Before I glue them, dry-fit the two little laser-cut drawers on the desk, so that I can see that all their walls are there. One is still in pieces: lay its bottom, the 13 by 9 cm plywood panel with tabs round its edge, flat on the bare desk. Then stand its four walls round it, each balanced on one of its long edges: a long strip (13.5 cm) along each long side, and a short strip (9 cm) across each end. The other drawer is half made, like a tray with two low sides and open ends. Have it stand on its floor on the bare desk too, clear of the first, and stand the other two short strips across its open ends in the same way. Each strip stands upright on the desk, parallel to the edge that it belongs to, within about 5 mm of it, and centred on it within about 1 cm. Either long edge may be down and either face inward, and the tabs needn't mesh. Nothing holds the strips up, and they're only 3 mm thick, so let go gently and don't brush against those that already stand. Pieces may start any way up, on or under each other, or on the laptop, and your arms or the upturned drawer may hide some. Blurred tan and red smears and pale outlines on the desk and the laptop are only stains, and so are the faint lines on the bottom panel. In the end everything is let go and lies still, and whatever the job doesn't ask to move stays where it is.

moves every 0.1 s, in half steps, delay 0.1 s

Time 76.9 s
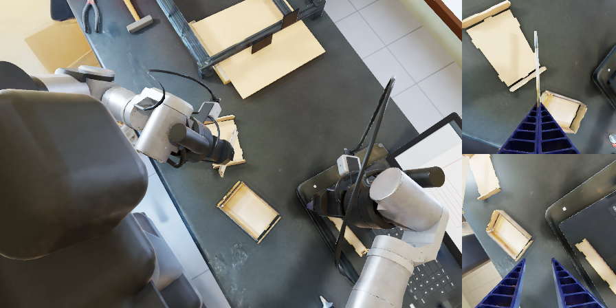C573 R551729287466592519594535497040e538652226 L496738319537593509592466479002e424700348

R541506478496466482500 L475508527511478518500
R541506478496468482500 L475510524508478519500
R544506478497468480500 L475512527510476517500e549436531
R544506478499466482500 L475512524511478518500e546444522
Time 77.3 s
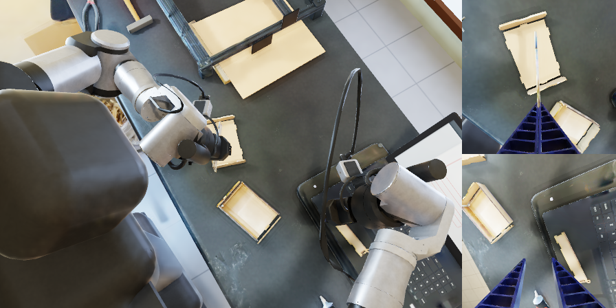C573 R560731282476597509595522520040e538650228 L490740323521596519598479494002e435687359

R544506478499466482500 L477512525511478518500
R542510477497466480500 L478516523508476519500
R541512478497466480500 L480520517507476518500
R535518483499470482500e499510482 L485520514506482515500
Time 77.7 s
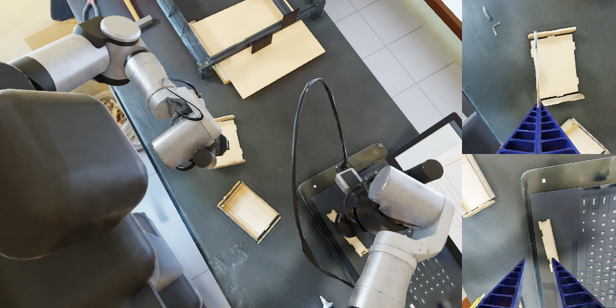C573 R569733277488599503590510543040e538649226 L485743327504596526599492511002e442679361

R526520485499474484500e499514482 L488518509504488511500e523478500
R516520489498478489500 L491516508504490508500e522474501
R511518496500488493500 L497514510505494504500
R503518500500494497500 L499512504
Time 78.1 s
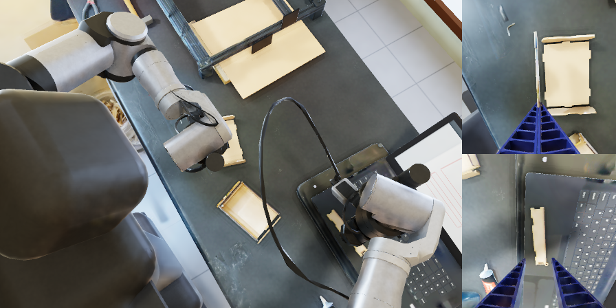C573 R574736274498600501582501558040e538651224 L483746328495596529598499519002e445675361

R501516498 L499510502e515476504
R499514502501496498500 L498510499e518468506
R500514500 L501506508504498501500
R498514499498496499500 L501508506
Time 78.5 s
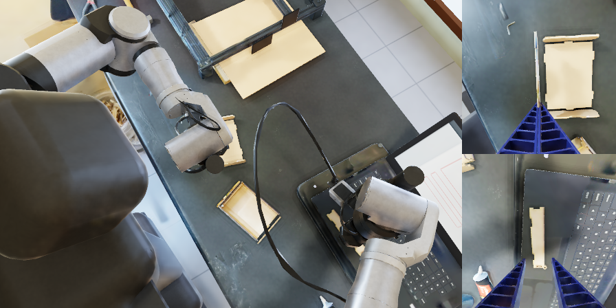C573 R575739274499600501580500560040e538652224 L483748329495596529598499520002e447671362

R500514500 L500508500
R499512502501496498500 L500508500e518468503
R500506500 L498506499e518466503
L503498510
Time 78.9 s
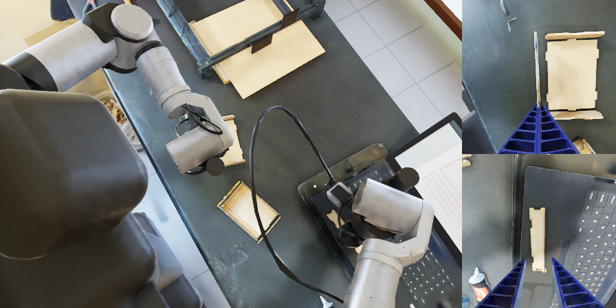C573 R575742274500600501579500561040e538653224 L483750328494596529598500521002e449669362

hold
hold
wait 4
R502506501 L502506501
R502514501 L503512502
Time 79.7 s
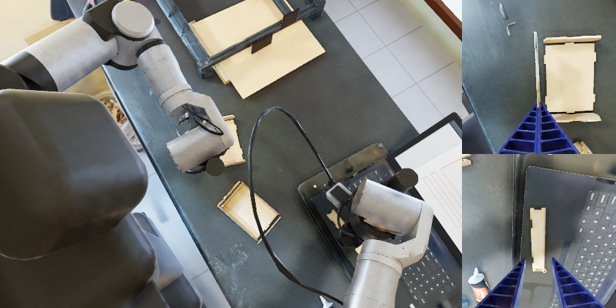C573 R575742274500600501579499562040e538654223 L483750329494595530598499521002e450667362

R500530500499502502500 L506520502
R499540502 L506526499e512490494
R498538499 L503530500e513490492
R498530499 L505528504
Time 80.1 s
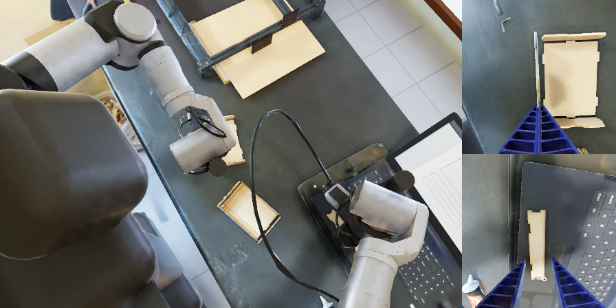C573 R575748274500600501579500561040e537656225 L484754329494595530598500522002e451667361

R500522500 L502524501
R499516502 L498518499
R500508500 L500510497
L500508497
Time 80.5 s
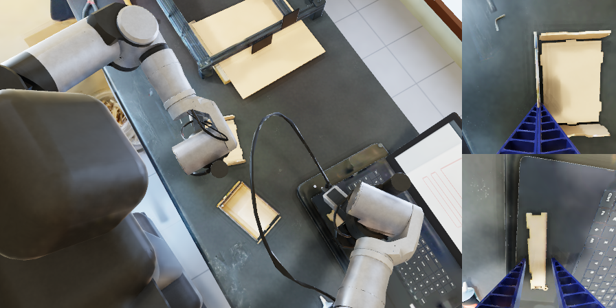C573 R575752274500600500579500561040e537658226 L484757330494595530598499521002e451667360

R500500500500500500495 L498506496499502502514
R499500502500500500495 L498506496499502502514
R499500502500500500492 L498502499500500500510
R499500502500500500492
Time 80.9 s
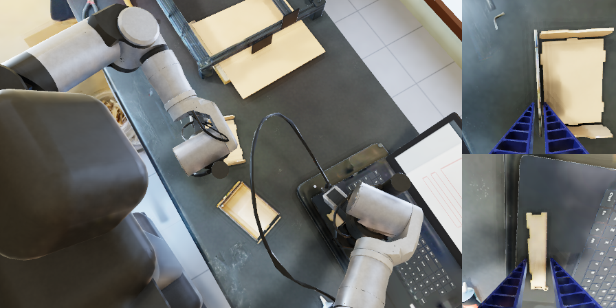C573 R575752274500600500579500561034e537658226 L484758330494595530598500521015e451668360

R499500502500500500492
R499500502500500500492
R500500500500500500492
R500500500500500500492
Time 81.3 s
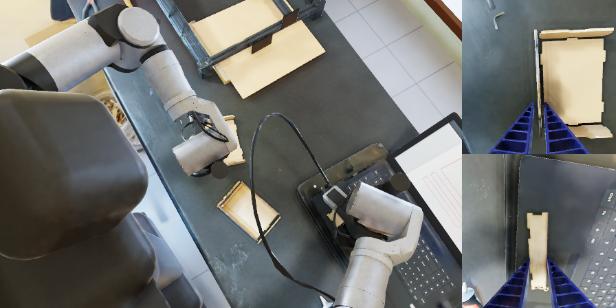C573 R575752274500600500579500561027e537659226 L484758330494595530598500521016e451668360

R500500500500500500495
R500500500500500500506
R500492500 L500492500
R500484500 L500486500
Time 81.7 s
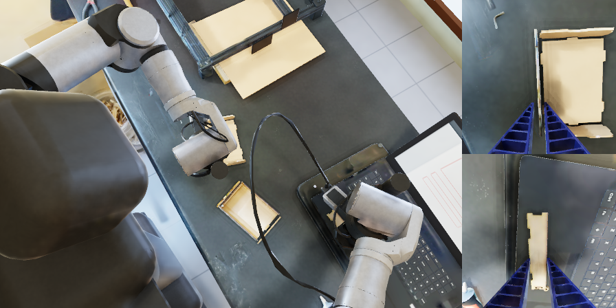C573 R575752274500600500579500561027e537658226 L484758329494595530598500521016e451667360

R490462510499510504500 L504464501
R477444520500518510500 L504446501e508460513
R464452538502522514500 L507452500497508490500e499456522
R455472544502526517500 L506466502498516483500
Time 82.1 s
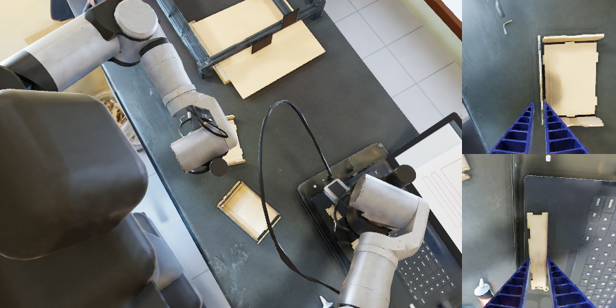C573 R571745276495600500584505554027e537656228 L484751329495595529598499520016e452663362

R462484534500518513500 L499482502498514489500
R464486535500518513500 L501480498497514488500
R453488543501524516500 L504476501496516485500
R463490537500520513500 L500480500497514488500
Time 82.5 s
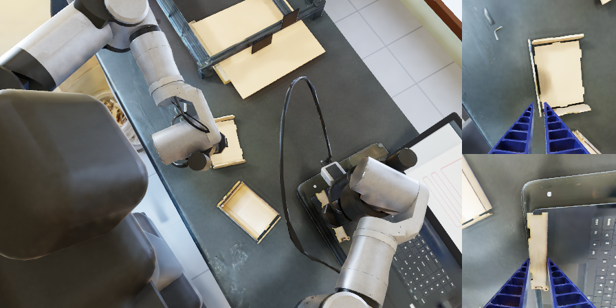C573 R562742284484599502590514540027e537656233 L485746330507596527599490510016e448659367

R462490534500520513500 L502480501497514488500
R452490541501524516500 L502478504496516485500
R461490536500518513500 L500482503497514488500
R461490536500518513500 L497482500497514488500
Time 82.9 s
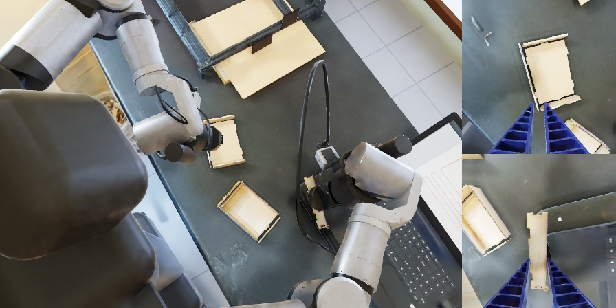C573 R552740292475597505594523526027e536657238 L485742330519595524598480500016e443655372

R453488543501524516500 L499478502496516485500
R461490536502518511500 L498482503498512489500
R462490534502518511500 L498482503498512489500
R451490543501524516500 L500478503496516485500
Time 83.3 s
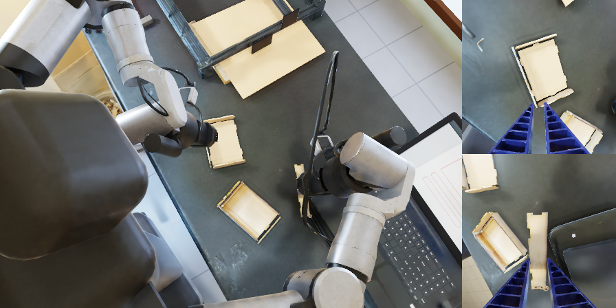C573 R544738299467594510594531513027e534658242 L485738331530593520595471491016e436653376

R460494537502518514500 L498484503497512488500
R462494534500518513500 L498484503497512488500
R453490543501524516500 L499478504496516485500
R458492536502518514500 L496482505497512490500
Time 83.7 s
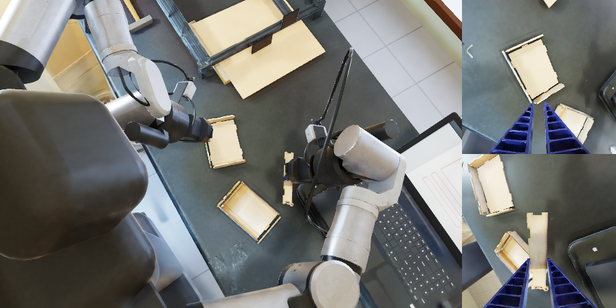C573 R535737307460590515591541498027e533660245 L486734332542590514590461482016e428650380

R459492535500520513500 L498482503497514490500
R451492543501524516500 L501478506496516485500
R458492536502518514500 L497484508497512488500e447492511
R459494535502518514500 L496484505498512489500
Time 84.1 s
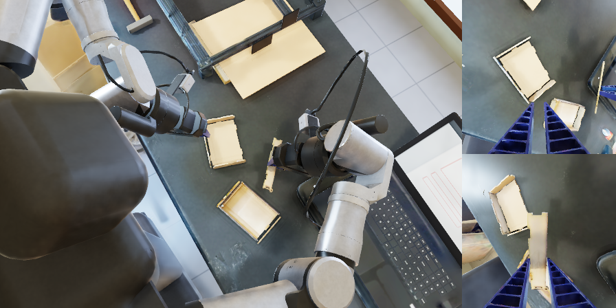C573 R525735315454586522585550485027e532662246 L485730333551586507584453473016e418646383

R451490543501524516500 L502476504496514485500
R457492535500518513500 L502482504497512488500
R459492535500518513500 L502484507497512488500
R452490541501524516500 L505480506496516485500
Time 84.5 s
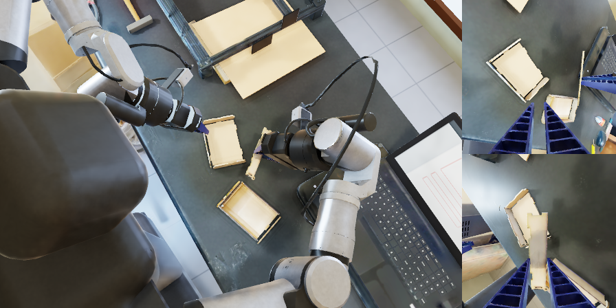C573 R517734323450581529577558473027e531665247 L486726333559581500576445467016e408643384

R457492535502518514500 L504484508498512489500
R463494530502514511500e491522498 L509496504497510490500
R467492531502516511500 L513504502497510490500
R467492528502514511500 L511508506499508492500
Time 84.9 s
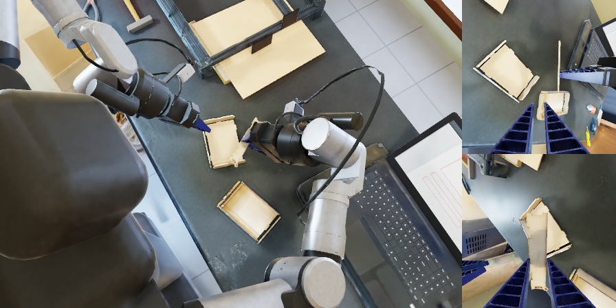C573 R509733330447576537567564463027e530668246 L488723334566575492567437461016e401640384

R476494522501512508500 L510506503499508492500
R485496514501506506500 L505504504
R487496510502506504500 L505506504500504497500
R489496512501506506500 L509506502499506494500
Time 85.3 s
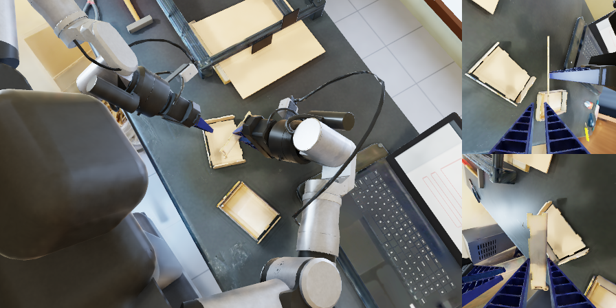C573 R504732334446573541561568459027e529670246 L489724333569572488562434458016e399641384

R490498510499506504500 L508508503499504494500
R491498508500506503500 L506508502499504494500
R491498508500504503500 L507506500499504494500
R492498507500504503500 L507504500498504496500
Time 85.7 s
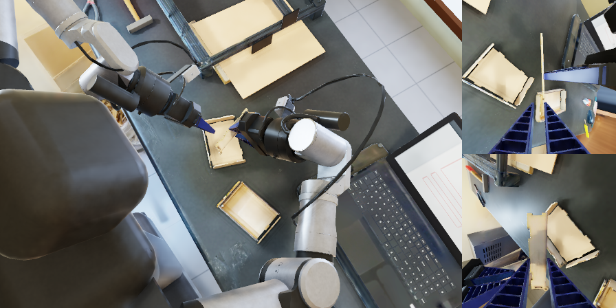C573 R502731336445572543558570457027e528671246 L490725333571569485558431456016e398642384

R491498508500506503500 L507504500498504496500
R492498507 L506502502
L504502501
L506498499
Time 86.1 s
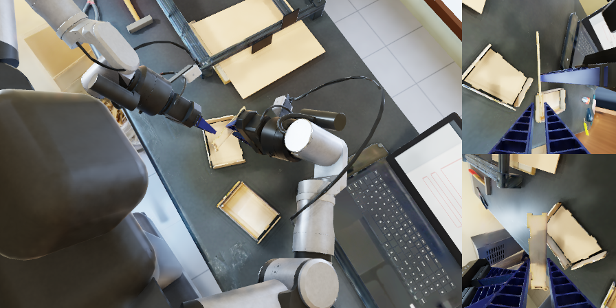C573 R500731337446571545555570455027e528672246 L491726333572568483556430456016e397643384

L504500501
L503498502
L503498502
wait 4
L513512500501500498500
L524524498
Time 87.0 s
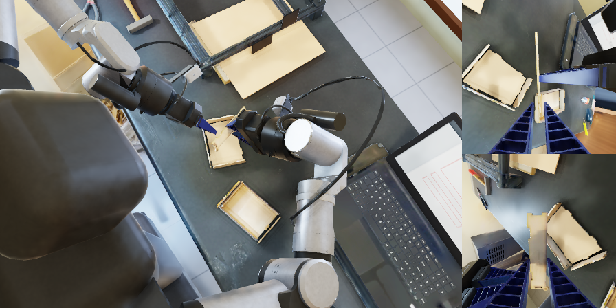C573 R500731337446571545555570455027e528672246 L492726333572567483555430455016e398644384

L524526495
L521520496
L511512498
L503504500
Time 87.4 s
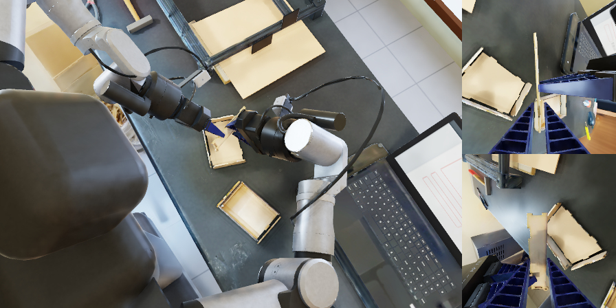C573 R500731337446571545555570455027e528672246 L496730333572567483555429455016e402649384

L500502500498500499495
L500500497498500499495
L498502499500500500494
L498500499500500500495
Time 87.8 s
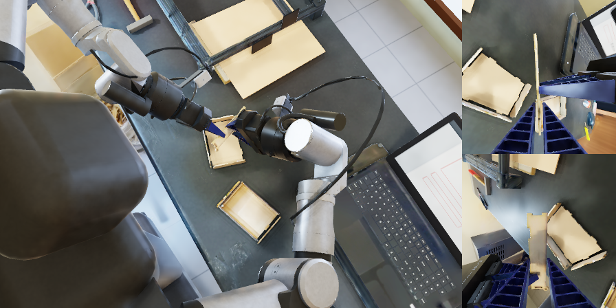C573 R500731337446571545555570455027e528672246 L497731333573566483555429456011e402649384

L500500497500500500495
L500500497500500500495
hold
hold
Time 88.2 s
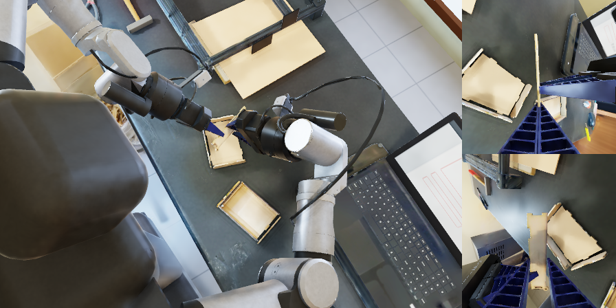C573 R500731337446571545555570455027e528672246 L497731333573567484555429455002e402649384

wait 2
R500500500499500502514 L500500497500500500506
R500500500499500502514
R500500500500500500509
L501500506
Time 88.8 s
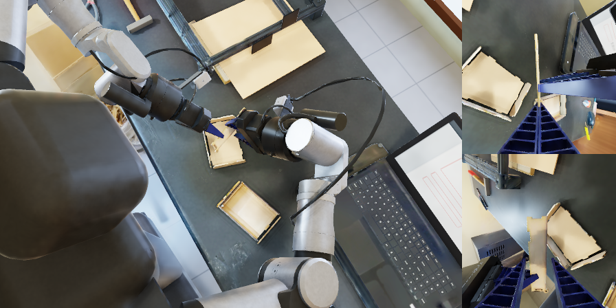C573 R500731337446571545555570455039e528672246 L496731332573567483555429456002e402650384

L499500504
L499500504
R513486490 L500500503
R524472481
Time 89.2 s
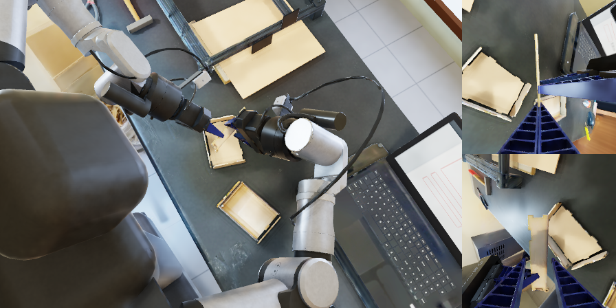C573 R500730337445571545555570455040e528671245 L496731332573567483555429455002e403649384

R533470462499500494500 L503502502499496504500
R534474448498498486500 L506506502501492508500
R529482447496496485500 L507506498501492508500
R526490445496494485500 L508508496502490511500
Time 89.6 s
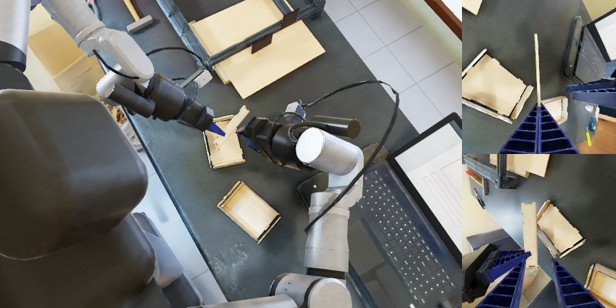C573 R507725329450575544559566454040e532667238 L497731333571569487559431457002e405649384

R531496438495496484500 L511510498502484517500
R527500440495498484500 L512508497504484515500
R524500441495496484500 L514508498504486515500
R525502436495496484500 L516508499504484518500
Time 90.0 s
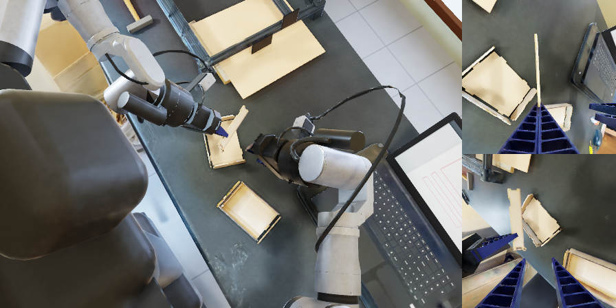C573 R514724317458581540568557454040e535663229 L499734334564577496571439464002e414650383

R525502439496496485500 L517504500504484515500
R524504438496496485500e500492453 L517506500505484514500e551516485
R528502436495496484500e497490450 L516510502505482516500e554518481
R523502442494498485500 L516508499504484515500
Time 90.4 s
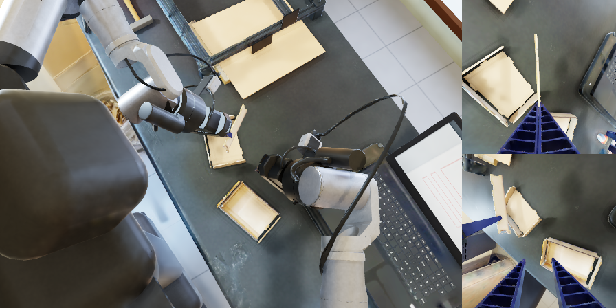C573 R520725305467587537575547454040e536659219 L501736334553584506582450472002e425652381

R525500443495496484500 L517506500504484515500
R527502437496496482500 L516508502504480518500
R525502443496496485500 L517506500504484515500
R522502444496496485500 L518506503504484515500
